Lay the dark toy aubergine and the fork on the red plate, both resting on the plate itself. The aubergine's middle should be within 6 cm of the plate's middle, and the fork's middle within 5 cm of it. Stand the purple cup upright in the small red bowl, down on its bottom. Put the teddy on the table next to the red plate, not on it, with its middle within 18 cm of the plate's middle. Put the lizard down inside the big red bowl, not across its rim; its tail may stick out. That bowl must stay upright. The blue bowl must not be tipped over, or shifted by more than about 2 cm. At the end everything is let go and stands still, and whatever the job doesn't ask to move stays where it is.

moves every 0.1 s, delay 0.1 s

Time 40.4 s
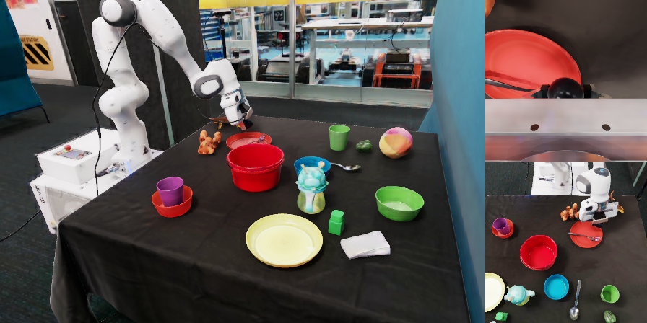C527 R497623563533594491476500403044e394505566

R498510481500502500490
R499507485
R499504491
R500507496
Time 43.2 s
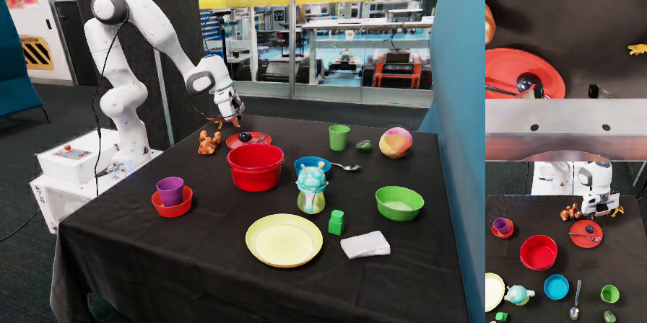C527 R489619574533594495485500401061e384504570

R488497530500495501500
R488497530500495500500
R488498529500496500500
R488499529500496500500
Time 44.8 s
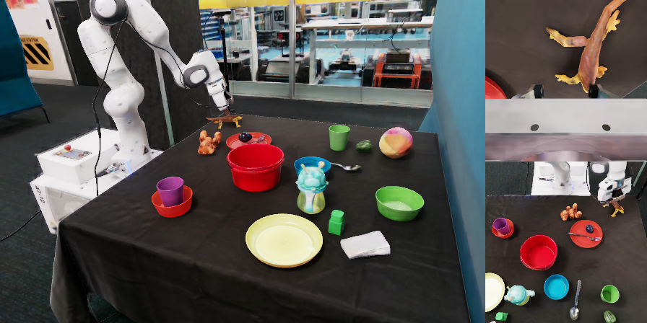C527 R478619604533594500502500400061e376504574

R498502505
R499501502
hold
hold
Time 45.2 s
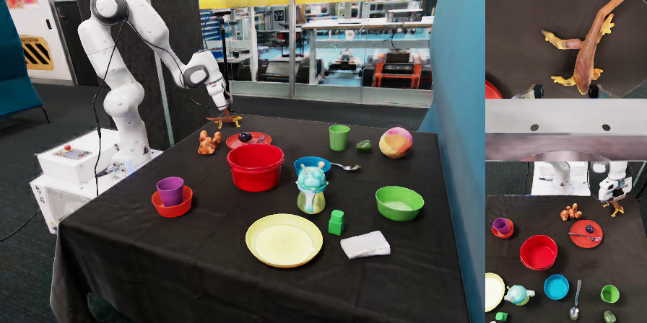C527 R477619605533594501503500400061e376504574

hold
R498503507500499500500
R496505513
R494512518500499500500
R495516517
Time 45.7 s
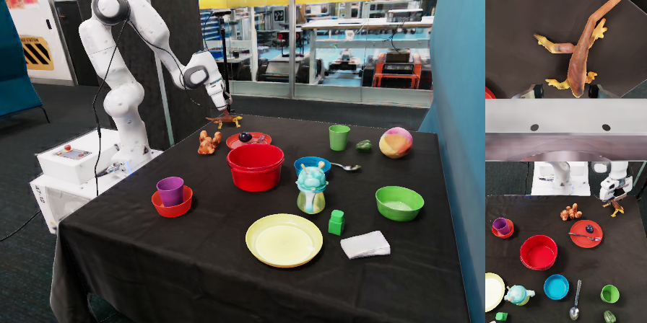C527 R475621609533595501504500400061e378504575

R498520510
R501521504
R502518500
R501515501
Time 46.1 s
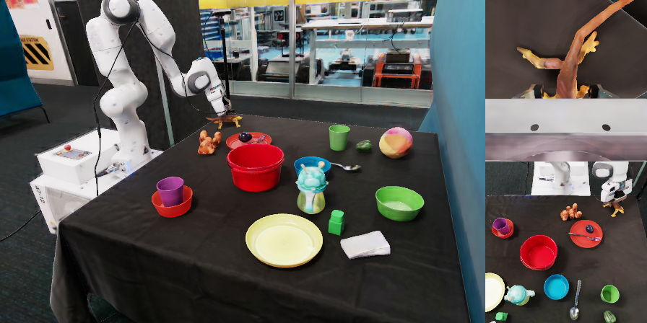C527 R474629612533595501504500400061e386505577

R501509501
R501507501
R501503501500500500460
R501501500500500500460
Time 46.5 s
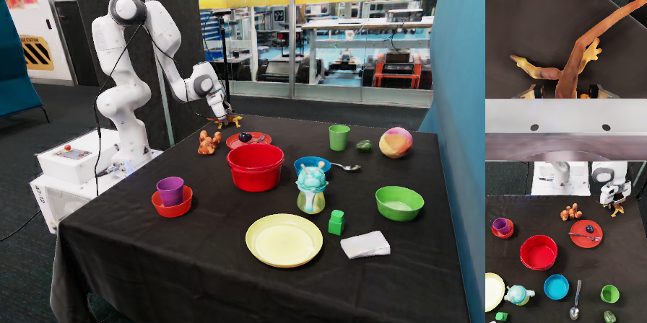C527 R474633613533595501504500400054e392506576

R501500500500500500460
R500500500500500500474
R500500500500500500475
R500500500500500500475
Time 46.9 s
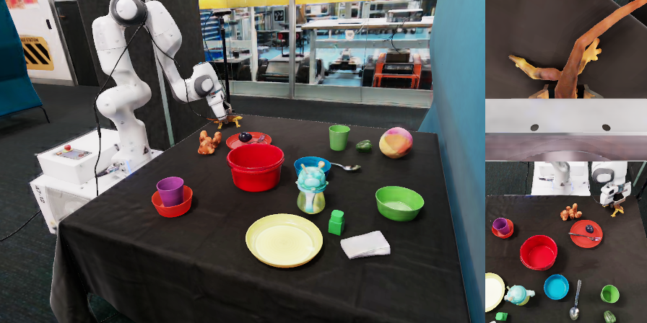C527 R474633613533594501504500400027e392506576

hold
R500493500
R500487500
R500477498500500501490
R499473496499500503490
R501477494500499503490
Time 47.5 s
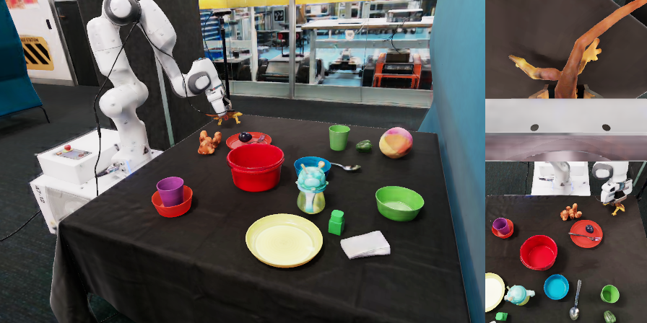C527 R475627612532595501504500400027e385505577

R501484493
R501495495
R499499498
hold
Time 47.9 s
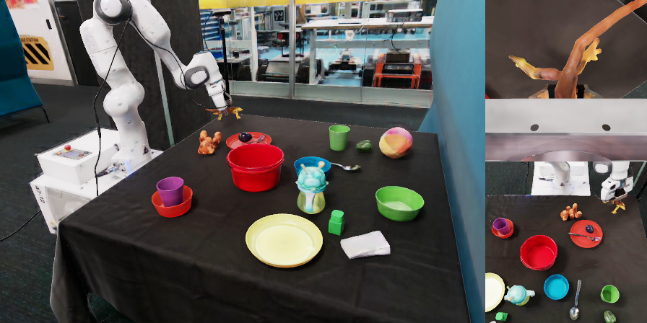C527 R475621610530595501505500400027e378504575

hold
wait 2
R501491494500501502490
R502484489499500503490
R505477480499499504490
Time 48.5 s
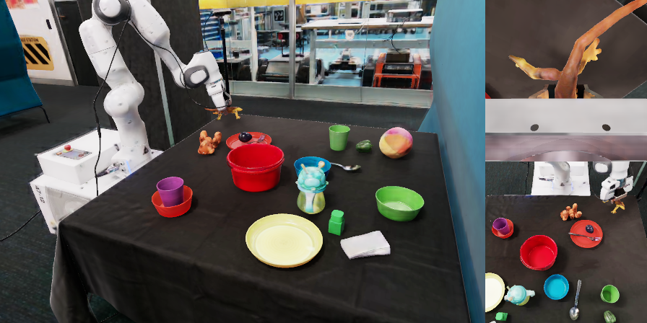C527 R475620609529596501504500400027e377504575

R506477475500500505490
R507481470501500505490
R507483472500500505490
R506486472500500505490
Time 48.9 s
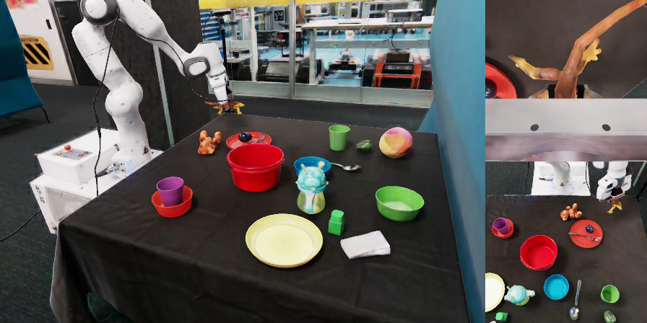C527 R478611598523597501504500400027e370504571

R507486470500499505490
R507488468500499504490
R507490468500500504490
R507491469500500504490
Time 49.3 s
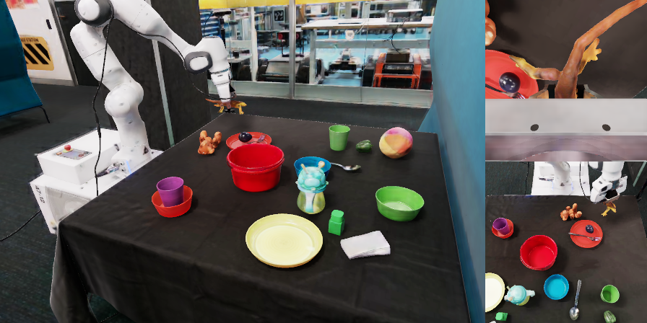C527 R480606585516599501504500400027e368504569

R508491468499500505490
R509492467499500505490
R509494466499499505490
R509494467500499505490
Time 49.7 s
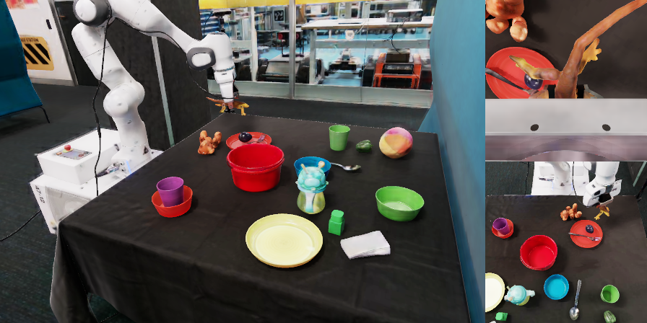C527 R483602571510599500504500400027e370504568

R508495467500500505490
R509495467500500504490
R509495466499500504490
R508496467499500505490
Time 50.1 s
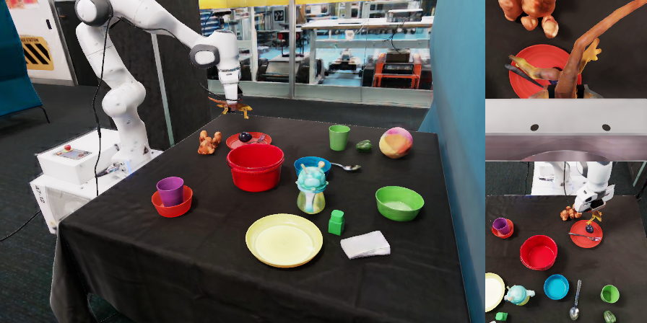C527 R486600557504600500504500400027e375504566

R509496466499499505490
R509497466500499505490
R509497466500500505490
R509497467500500505490
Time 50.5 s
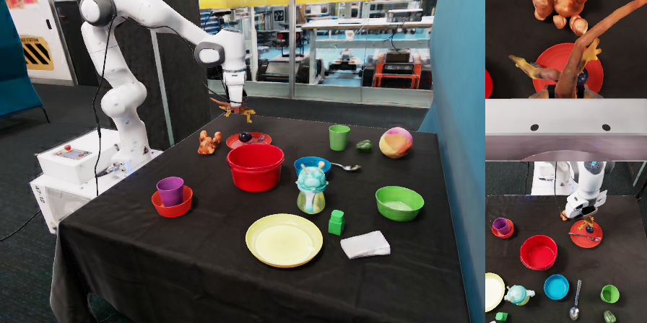C527 R489598544497600500504500400027e382504564

R509497466499500504490
R508497466499500505490
R508497466499499505490
R509497466500499505490
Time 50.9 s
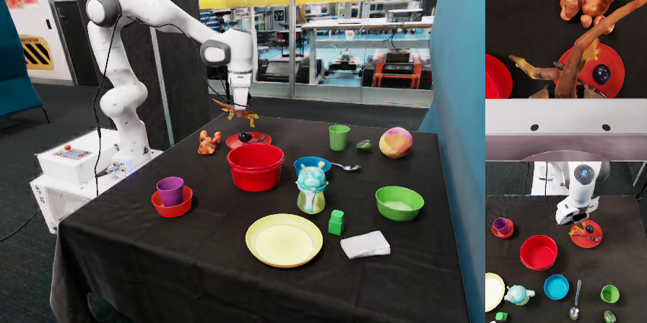C527 R492597530491600499504500400027e389505562

R509499465500500504490
R508499465500500505490
R508499467499500505490
R509499466499500505490
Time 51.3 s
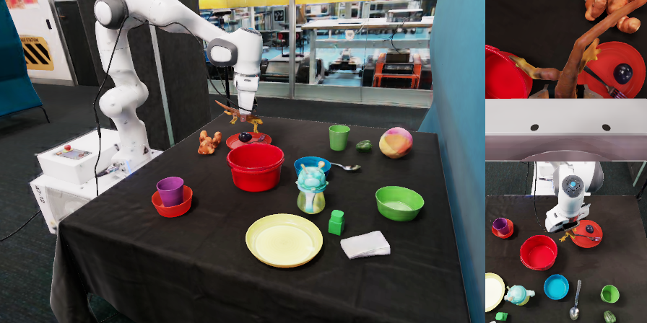C527 R495596516485599499504500400027e398507558

R509499465500500505490
R508500465500500505490
R508500466500500505490
R509501467500499505490
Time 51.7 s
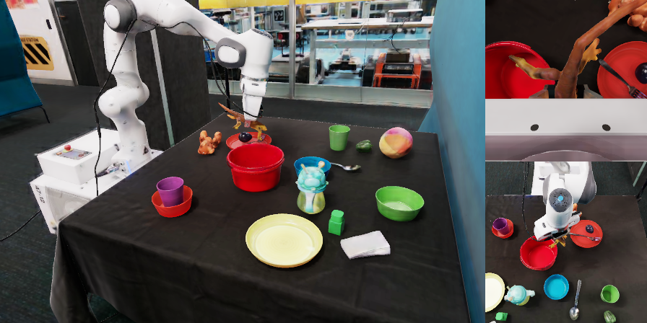C527 R498596502479598499504500400027e408511554

R509502466500499505490
R509505465499500504490
R508506465499500505490
R507506467500500505490
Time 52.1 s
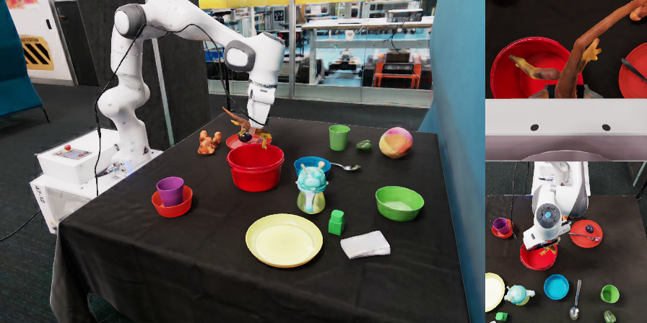C527 R502598488473596499504500400027e417517549

R506517473500500504490
R505526481
R504528486500500502490
R503522491
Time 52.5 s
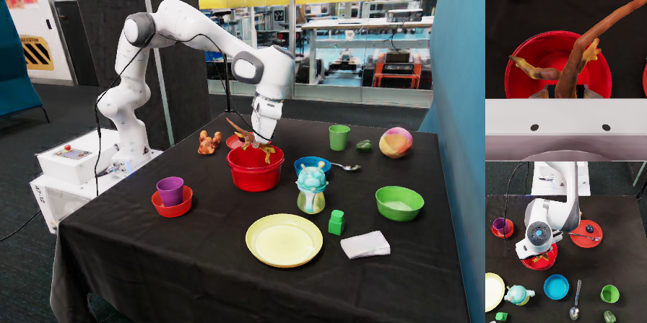C527 R504606478468595498504500400027e425523544

R502518496
R500517500
R500511499
R500508499
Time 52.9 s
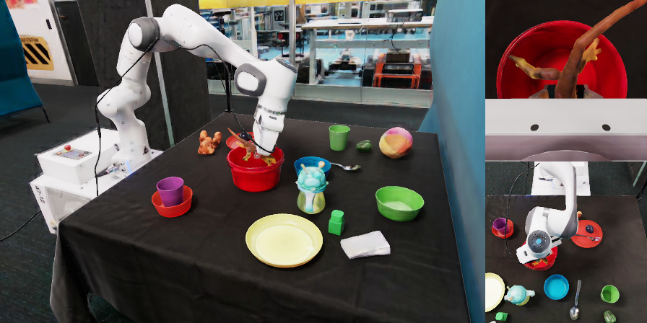C527 R504613477467594499504500400027e428526542

R500508499
R500511499
R500510499
R500506499
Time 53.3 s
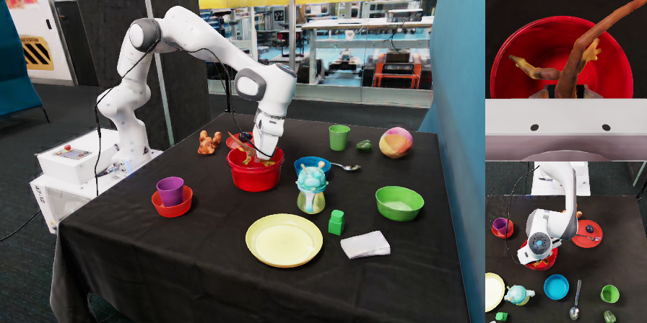C527 R504616477467594499504500400027e429527542

R500506499
R500508499
R500508498
R500504498500500500521
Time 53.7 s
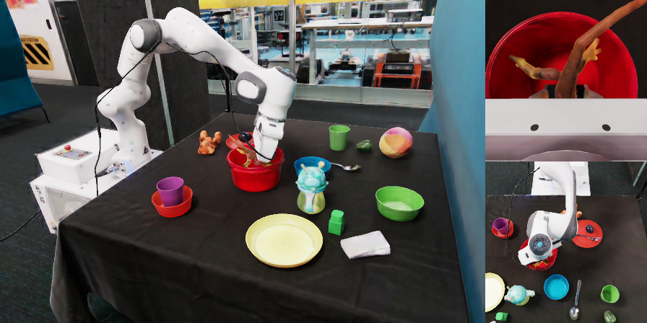C527 R504619477467594499504500400027e429527542

R500501499500500500521
R501501499500500500516
hold
hold
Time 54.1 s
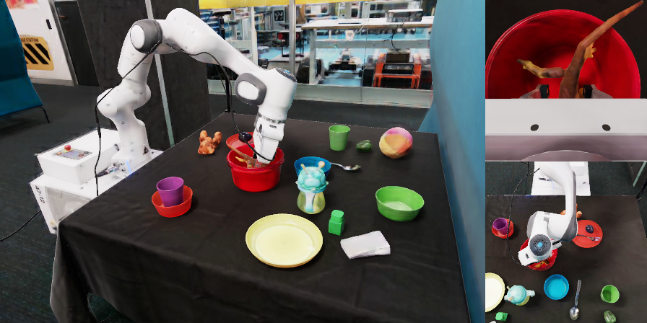C527 R504619477467594499504500400046e429528542

hold
hold
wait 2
R500492500
R500484500
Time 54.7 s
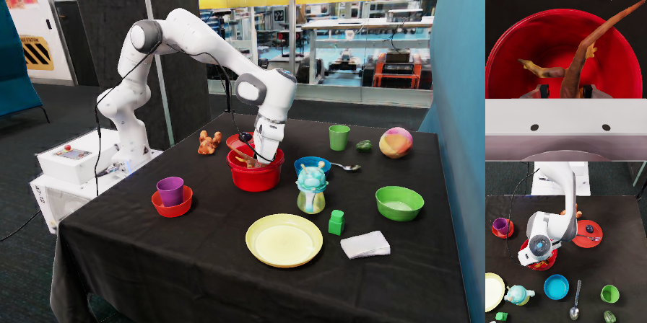C527 R504619477467594499504500400046e429528542

R499469501
R497460501
R488458508500500500535
R479462514500500501535
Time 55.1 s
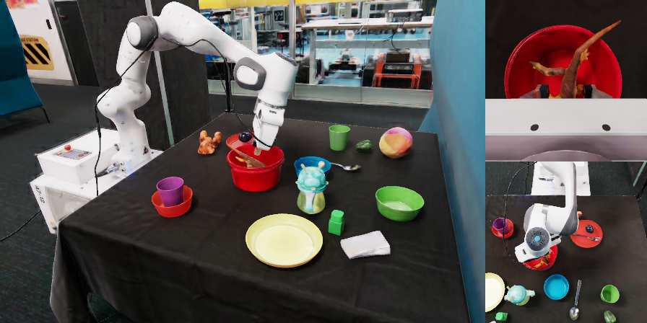C527 R504606477468595499504500400053e425524543

R474471518500499501519
R475477517
R481486513
R485490510
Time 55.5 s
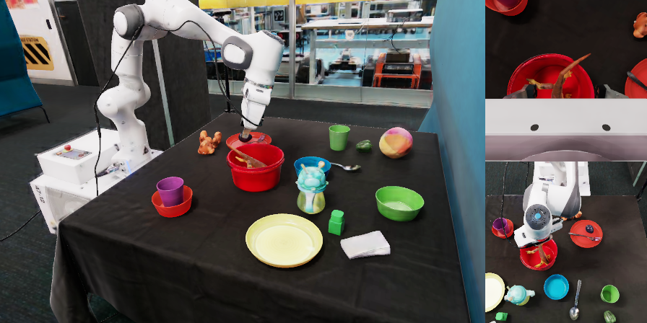C527 R495593484467594499505501400080e416516548

R493496505
R497499502
hold
hold
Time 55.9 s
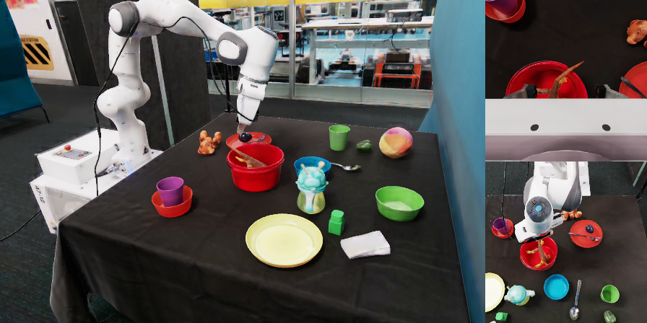C527 R492591485467594499505501400080e412514549

hold
hold
hold
hold
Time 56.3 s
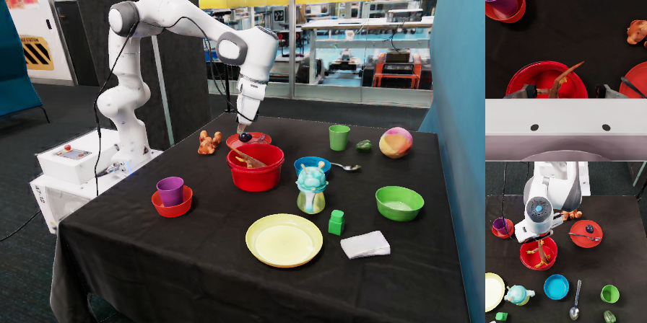C527 R492591485467594499505500400080e412514549

hold
hold
hold
hold
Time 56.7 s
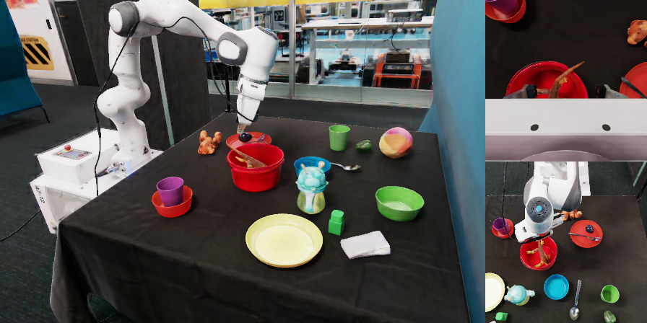C527 R492592485467594499505500400080e412514549

hold
hold
hold
hold
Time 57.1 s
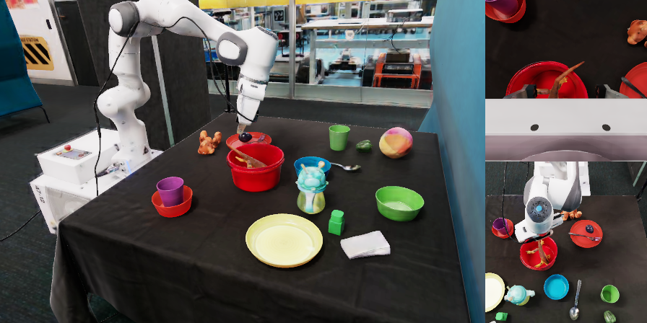C527 R492592485467594499505500400080e412514549

done
